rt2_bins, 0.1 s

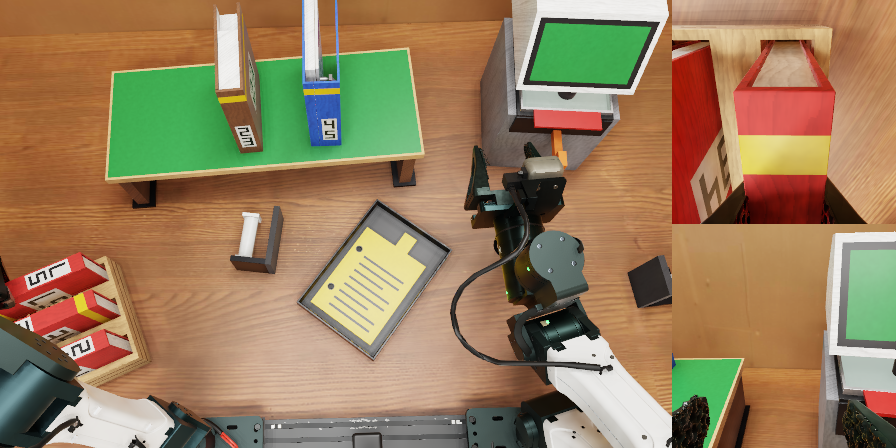R 344 -193 253, 100 5 -1, 5 -100 1, 66. L 211 514 129, 0 -1 -100, 92 38 0, 26. Camera 16 22 931, 34 1 -94, -3 -100 -2

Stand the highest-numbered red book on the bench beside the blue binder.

0 128 128 128 128 128 128 82 129 128 132 129 127 128 255
